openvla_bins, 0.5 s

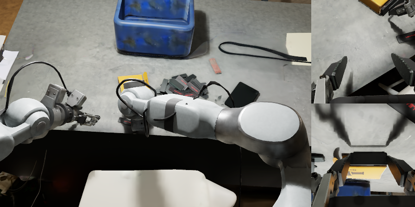R -87 -10 989, -15 -5 99, -98 17 -14, 63. L -233 35 915, 26 2 97, 87 42 -24, 74. Camera 850, 4 -55 -83

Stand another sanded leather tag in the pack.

126 125 139 128 128 128 135 128 128 128 128 128 128 189
